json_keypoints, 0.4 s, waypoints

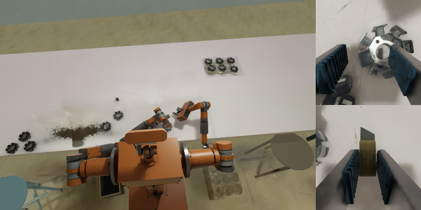R 464 -233 73, 27 42 -87, 84 -55 0, 19. L 403 -123 60, 13 -22 -97, -87 -49 0, 48. Camera -177 -35 1320, 51 -3 -86, -8 -100 -2
{"right": {"points": [431.8, -283.4, 176.8, 448.1, -222.3, 73.0, 480.3, -243.4, 72.8]}, "left": {"points": [387.7, -96.6, 175.6, 373.5, -139.5, 59.4, 432.7, -106.1, 59.7]}}

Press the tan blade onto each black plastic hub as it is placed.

{"right": {"points": [431.8, -283.5, 176.8, 455.8, -227.5, 72.9, 472.6, -238.4, 72.8]}, "left": {"points": [388.2, -96.8, 210.1, 374.5, -140.3, 94.1, 432.9, -107.1, 94.2]}}
